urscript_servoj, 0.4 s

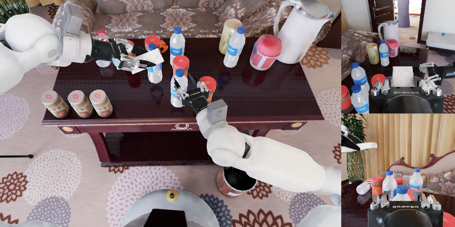R joints -2 39 -38 132 82 -16 53, 540 -16 200, 89 41 -18, 42 -91 0, 55. L joints 90 42 -59 -101 -105 13 39, 521 84 303, 35 -78 -51, -91 -41 0, 49. Camera 74 -1 764, 49 3 -87, 5 -100 0
servoj([-0.0411, 0.6835, -0.6656, 2.3002, 1.4383, -0.2803, 0.9191]) # right
rq_move(119) # right
servoj([1.5665, 0.7306, -1.0227, -1.7572, -1.8411, 0.2353, 0.6874]) # left
rq_move(132) # left

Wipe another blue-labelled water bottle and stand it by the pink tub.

servoj([-0.0326, 0.7169, -0.6732, 2.2520, 1.4270, -0.2840, 0.9055]) # right
rq_move(117) # right
rq_move(238) # left
